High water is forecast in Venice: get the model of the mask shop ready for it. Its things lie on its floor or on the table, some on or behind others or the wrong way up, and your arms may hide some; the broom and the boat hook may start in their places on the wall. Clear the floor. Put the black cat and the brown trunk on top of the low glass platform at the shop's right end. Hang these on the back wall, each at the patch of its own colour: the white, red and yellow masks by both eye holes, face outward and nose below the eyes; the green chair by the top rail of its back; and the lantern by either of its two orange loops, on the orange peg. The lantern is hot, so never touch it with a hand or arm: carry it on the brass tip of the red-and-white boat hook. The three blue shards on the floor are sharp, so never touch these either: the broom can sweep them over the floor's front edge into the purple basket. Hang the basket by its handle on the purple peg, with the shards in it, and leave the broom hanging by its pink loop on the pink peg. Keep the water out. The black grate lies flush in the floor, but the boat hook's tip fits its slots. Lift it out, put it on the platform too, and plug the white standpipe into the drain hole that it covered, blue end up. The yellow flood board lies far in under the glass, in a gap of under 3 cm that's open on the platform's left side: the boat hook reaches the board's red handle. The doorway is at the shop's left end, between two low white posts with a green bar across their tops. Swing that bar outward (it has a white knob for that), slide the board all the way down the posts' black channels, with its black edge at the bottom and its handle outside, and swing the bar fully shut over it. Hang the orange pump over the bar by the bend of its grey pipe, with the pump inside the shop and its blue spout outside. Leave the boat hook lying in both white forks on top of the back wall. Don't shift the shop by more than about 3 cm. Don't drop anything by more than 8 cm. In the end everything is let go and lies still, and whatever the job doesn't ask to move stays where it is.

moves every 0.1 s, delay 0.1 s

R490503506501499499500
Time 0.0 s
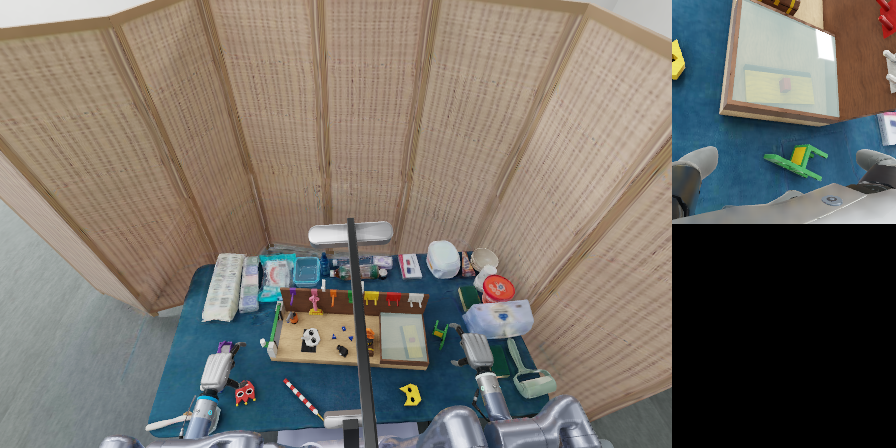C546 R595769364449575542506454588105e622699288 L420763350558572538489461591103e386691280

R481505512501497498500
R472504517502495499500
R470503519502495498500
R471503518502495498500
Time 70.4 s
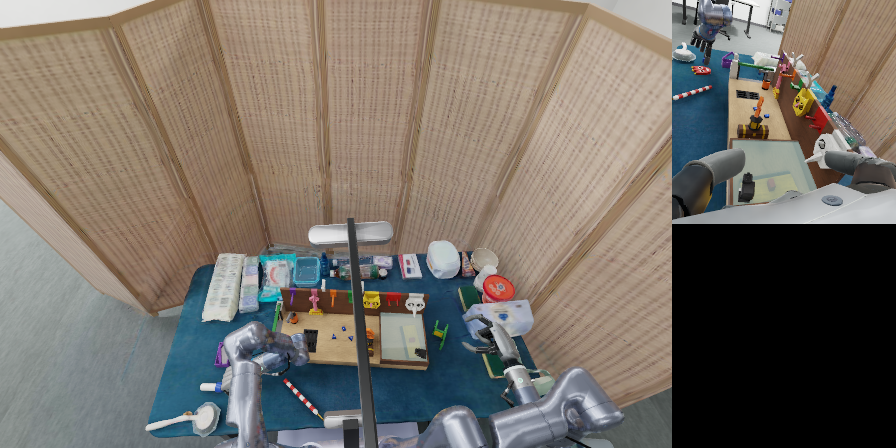C546 R596736360412527539532472591062e620672294 L414794345502599510400503492077e442694341

L499506493498493500500
L499506494499494500500
L499505495499495499500
L500505496498494499500
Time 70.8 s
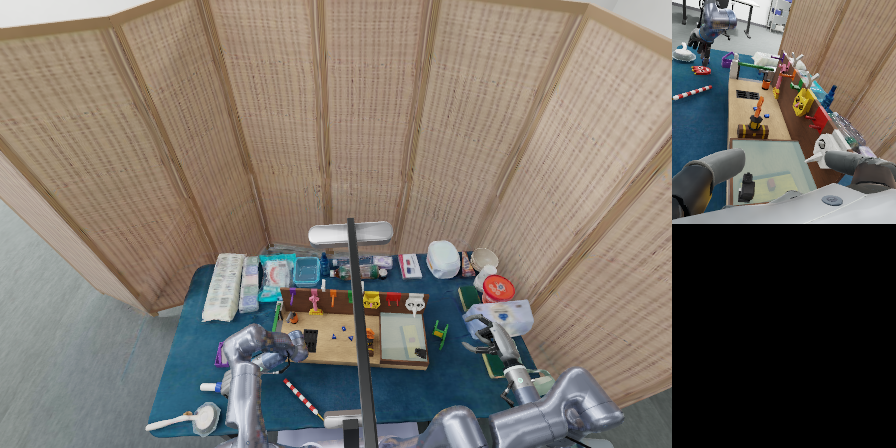C546 R596736360412527539532472591062e620672294 L413797343502600508401503483077e441697341

L500506497498493500500
L501506498499495500500
L501503499
hold
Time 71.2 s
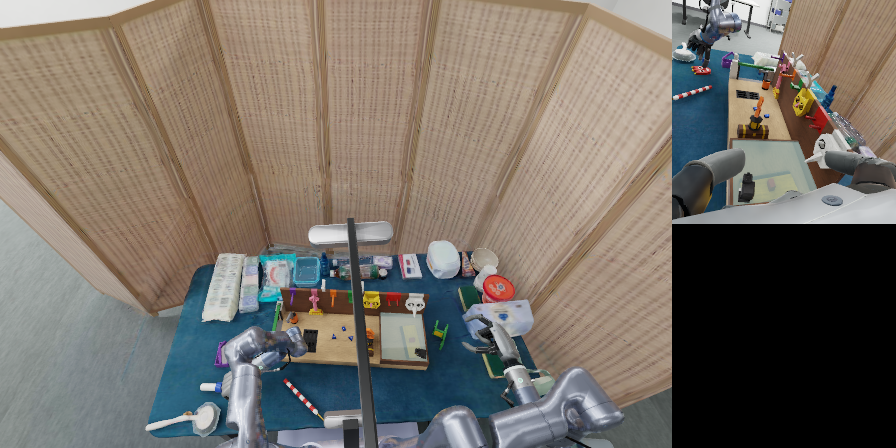C546 R596736360412527539532472591062e620672294 L413798342501600506403503477077e441699341

hold
L501501498
L501501498
hold
hold
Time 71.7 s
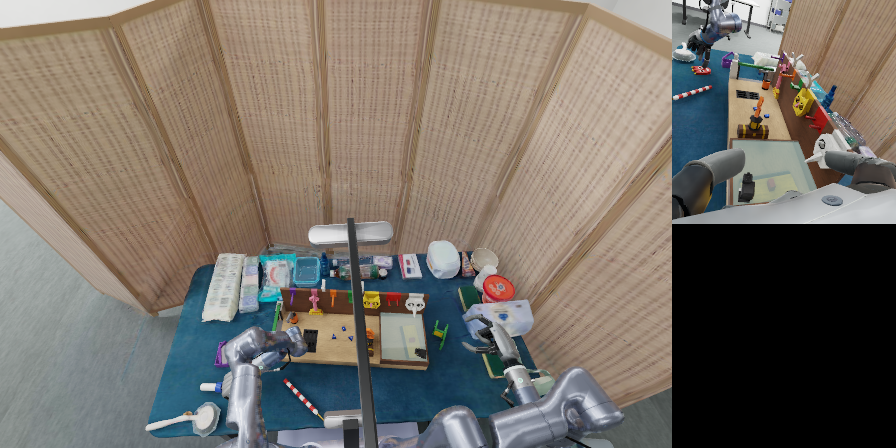C546 R596736360412527539532472591062e620672294 L413799342502600506403503476077e441700341

hold
L500506500
L500511501
L500512502
L500510503
L500506502
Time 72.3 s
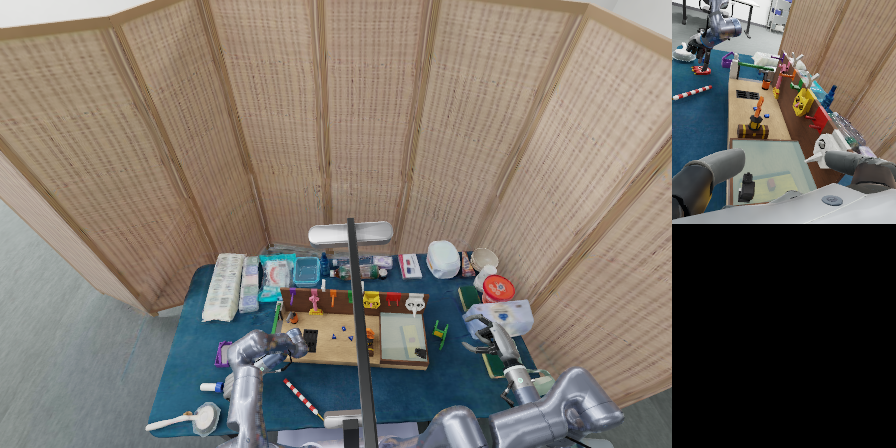C546 R596736360412527539532472591062e620672294 L414802342502600506403503476077e442703340

L499505502
L499505502
L499506502
L499507503
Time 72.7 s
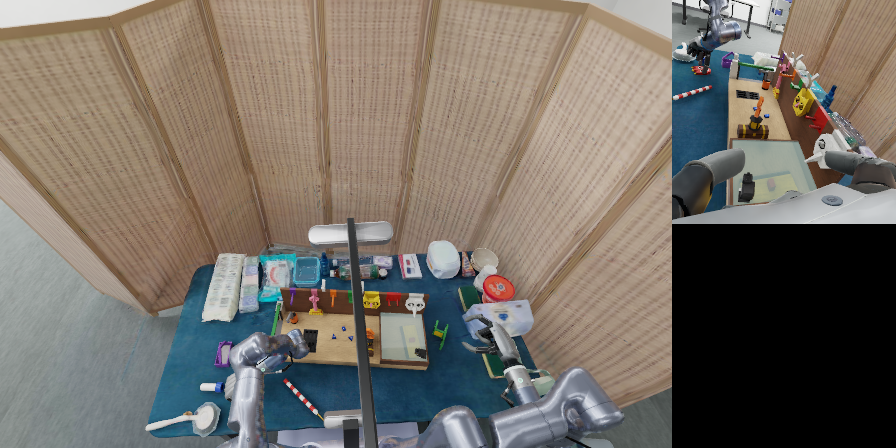C546 R596736360412527539532472591062e620672294 L414805342502600506403503476077e443706339

L499505502
L499502502
L499500502
L499500502
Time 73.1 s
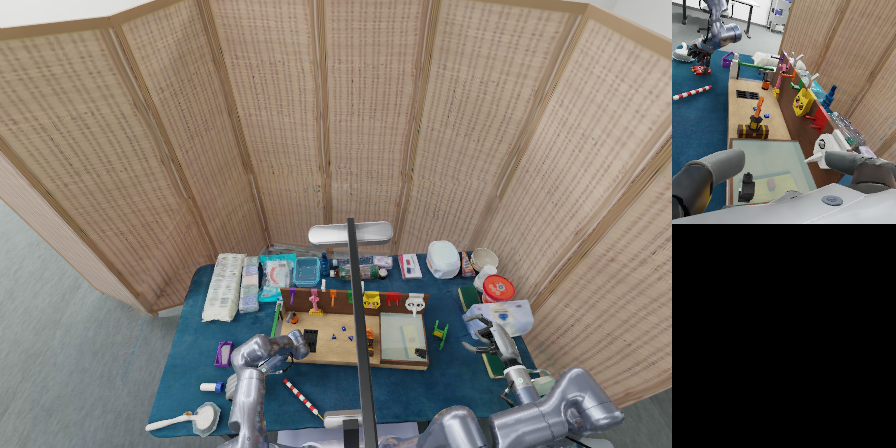C546 R596736360412527539532472591062e620672294 L414806343502600506403503476077e443708339

hold
L499500501500501501460
L499500501500501501460
L500499500500501500460
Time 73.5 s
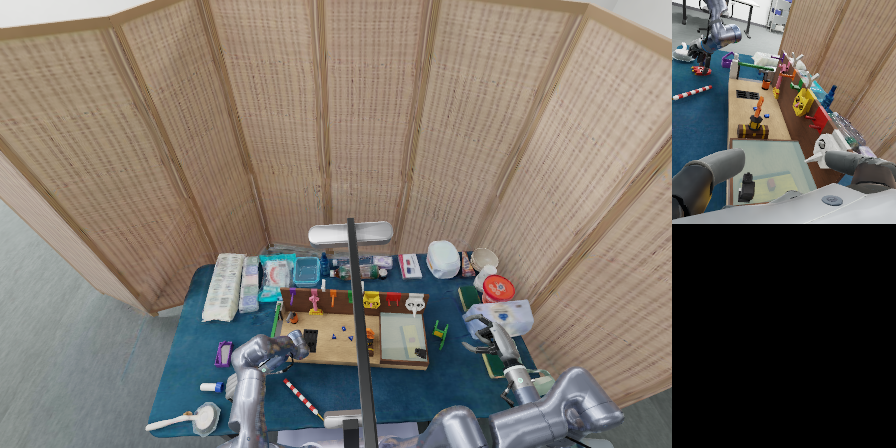C546 R596736360412527539532472591062e620672294 L414807343502600506403503476063e444708339

L499499501500500500460
L500500501500500500460
L500500500
hold
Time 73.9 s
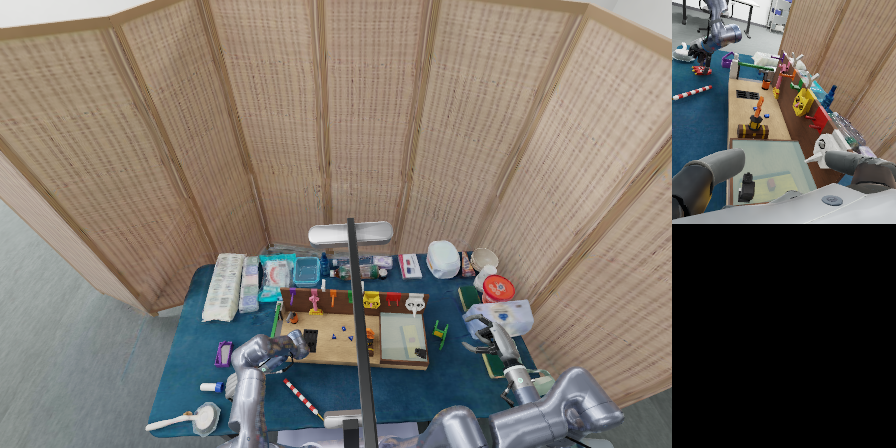C546 R596736360412527539532472591062e620672294 L414806343501600506403503476063e444708339

hold
hold
hold
R491504498497500503500 L500493500
R481508495495499507500 L500487500
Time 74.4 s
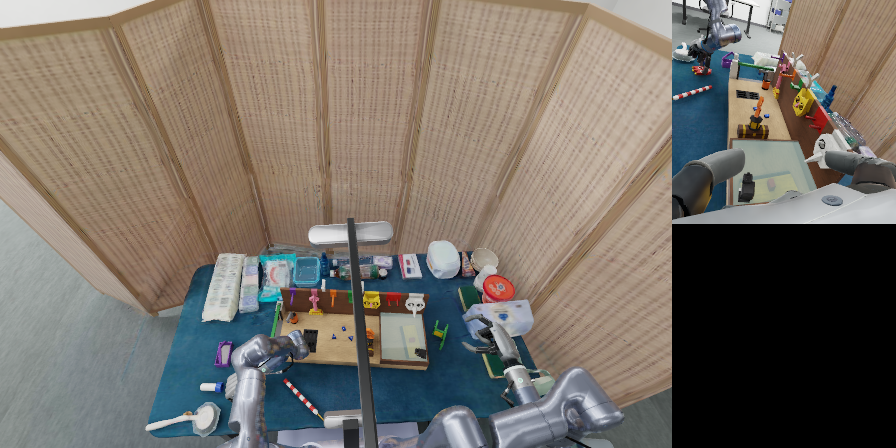C546 R596736360412526539532473591062e620672294 L414806343501600506403503476063e443707339

R472511494493497511500 L501482501500501497490
R467513493492496513500 L502480500501502495490
R476510495494497509500 L502486500501502496490
R476510495493498509500 L507496502502504492490
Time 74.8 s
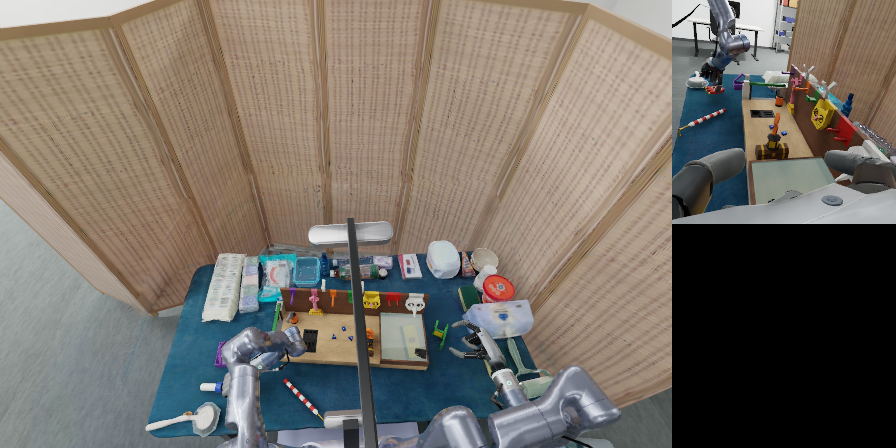C546 R586741357408517534532487594062e620673296 L414799343505600507403506478063e438699340

R471512495491498512500 L512501505504505488490
R477510496493498510500 L508500503503504491490
R477510496493498510500 L513501503503505490490
R471512495491498513500 L520502505504507486490
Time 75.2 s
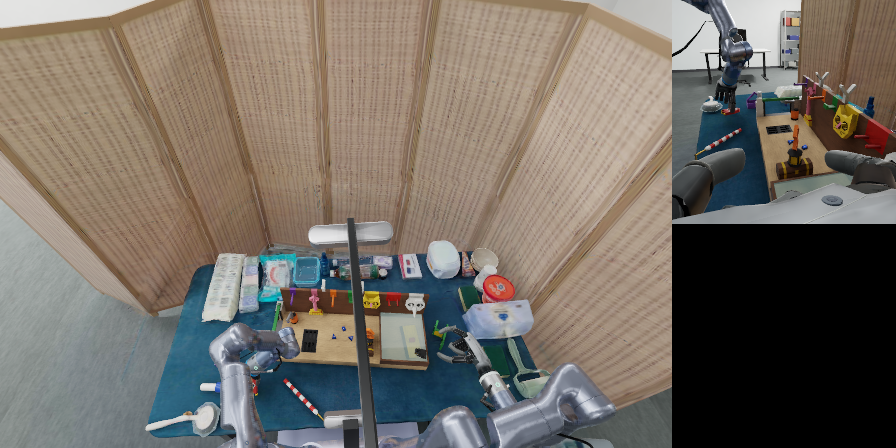C546 R577744355405509530531499595062e620675297 L416799345517598511403518484063e433693340

R478510496493498509500 L515502503502505490490
R479510497493498509500 L517498502502505490490
R472513497491498513500 L524495504503507486490
R477510496493498509500 L518495504502505490490
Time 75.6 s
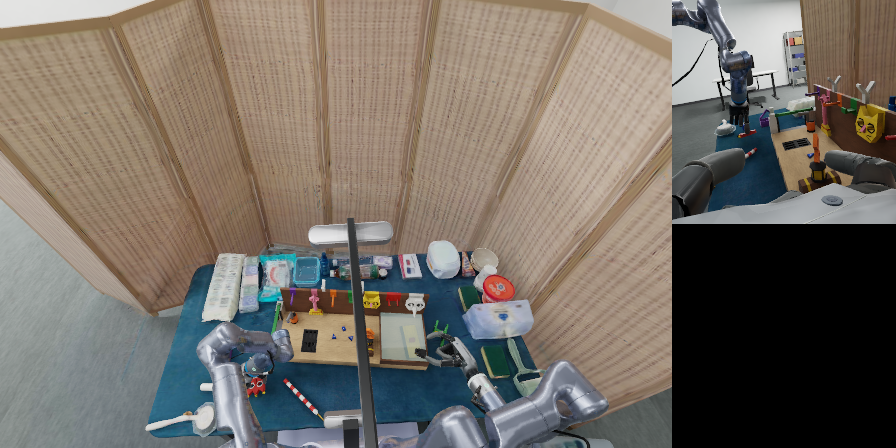C546 R566749353404497527527517595062e620679300 L425799347536593513407536495063e426687338

R478510497492499508500 L519492503502505490490
R472513497490499512500 L526488504502507486490
R477510497493499510500 L519491503501505489490
R478509498493499509505 L519488503502504490490
